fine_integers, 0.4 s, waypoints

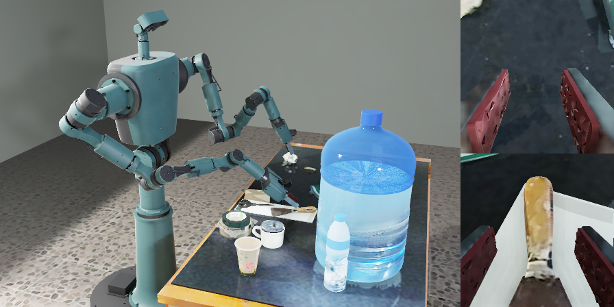R 573 39 48, 72 26 -64, 34 -94 0, 44. L 481 335 139, 38 20 -91, 48 -88 1, 28. Camera 948 -1674 871, -32 88 -34, 94 34 0
57270,3884,4774,-26811,-4784,-12488,4417,48126,33534,13917,-28771,-7361,-6445,2751

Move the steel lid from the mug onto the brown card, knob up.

57325,3913,6551,-26867,-4683,-12481,4436,48133,33526,13929,-28770,-7366,-6450,2792
